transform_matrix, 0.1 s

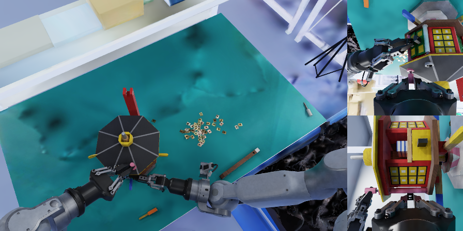R 356 121 125, 32 95 1, 2 0 -100, 13. L 366 111 208, 54 -69 -49, 79 61 0, 12. Camera 167 11 906, 45 -5 -89, -12 -99 0
right matrix: 0.948 0.018 0.318 0.356 -0.318 0.000 0.948 0.121 0.017 -1.000 0.006 0.125; gripper: 0.013
left matrix: -0.299 0.789 0.536 0.366 0.391 0.614 -0.686 0.111 -0.870 0.004 -0.492 0.208; gripper: 0.012

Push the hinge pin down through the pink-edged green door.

right matrix: 0.948 0.019 0.318 0.356 -0.318 0.000 0.948 0.121 0.018 -1.000 0.006 0.125; gripper: 0.000
left matrix: -0.303 0.789 0.534 0.366 0.392 0.614 -0.685 0.112 -0.869 0.002 -0.495 0.203; gripper: 0.000
